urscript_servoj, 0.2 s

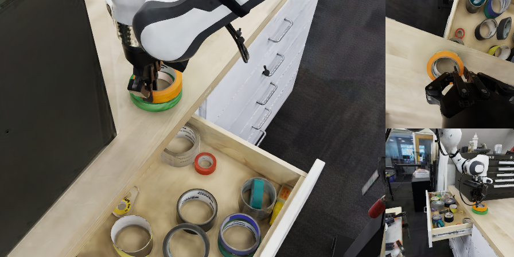R joints -21 37 18 -98 -15 133 -1, 664 -53 49, -2 0 -100, -8 100 0, 19. Camera 369 470 756, 20 -54 -82, -93 -36 0
servoj([-0.3594, 0.6479, 0.3192, -1.7150, -0.2652, 2.3209, -0.0103])
rq_move(196)

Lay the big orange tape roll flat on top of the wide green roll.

rq_move(116)
